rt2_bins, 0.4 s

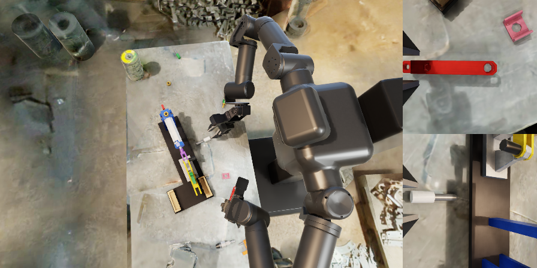R 260 -167 54, 59 17 -79, 30 -95 1, 32. L 233 201 61, -1 -2 -100, -88 47 0, 31. Camera 364 209 1220, -4 -31 -95, -99 12 0

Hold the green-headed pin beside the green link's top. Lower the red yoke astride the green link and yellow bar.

0 139 52 145 131 135 80 178 139 148 145 81 153 125 179
